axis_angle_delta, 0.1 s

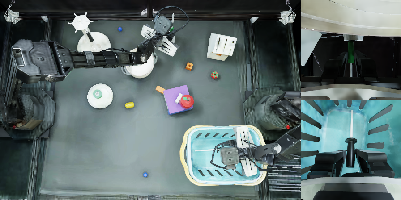R -133 -269 68, 2 39 -92, 99 14 8, 15. L 319 -84 90, 73 -58 -36, 62 78 -1, 12. Camera -120 0 850, 21 0 -98, 0 -100 0

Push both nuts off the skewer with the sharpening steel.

right position: 0.0 0.0 0.0; rotation: 0.21 -0.26 0.94 0.1; gripper: 0.0
left gripper: 0.0
